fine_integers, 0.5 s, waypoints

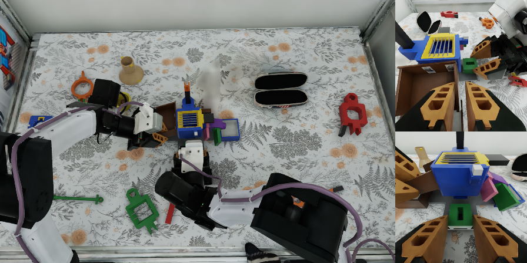R 307 19 36, 89 4 -45, 4 -100 0, 38. L 350 93 71, 1 -85 -53, -100 0 -2, 13. Camera 5 -2 845, 42 0 -91, -1 -100 -1
30737,1921,3609,-26518,-565,-16421,3802,35039,9304,7073,16056,-16205,9055,1287

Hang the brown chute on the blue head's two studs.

30608,1895,3283,-26605,-631,-16228,2588,37233,9413,9413,17086,-16476,8428,0
